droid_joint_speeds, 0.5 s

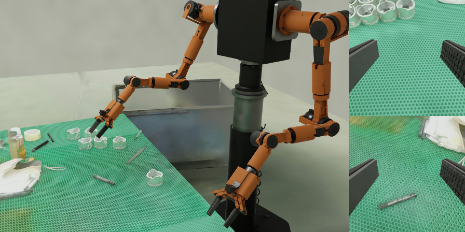R joints 111 -77 -86 -78 17 53 -8, 615 -394 238, 74 1 -67, -1 -100 -2, 73. L joints -80 -88 105 -100 17 44 -21, 559 391 186, 75 0 -67, -1 -100 -1, 72. Torso joints 153. Base. Camera 1273 1106 913, -57 -75 -34, -80 60 0

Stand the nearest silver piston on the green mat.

[0.00, 0.00, 0.00, -0.01, 0.00, 0.00, 0.00, 0.00, 0.00, 0.00, 0.00, -0.01, 0.00, 0.01, 0.00, 0.01, -0.014, 0.000, 0.000, 0.000]
